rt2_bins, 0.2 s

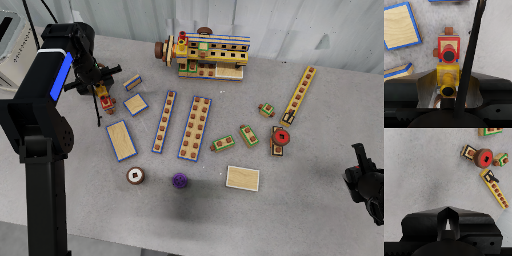R 273 -351 182, 42 0 -91, 85 35 39, 0. L 511 318 63, -1 -1 -100, -47 88 -1, 31. Camera 134 1 757, 37 3 -93, 8 -100 0

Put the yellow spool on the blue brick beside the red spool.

0 128 128 128 128 128 128 255 127 128 127 128 128 128 255
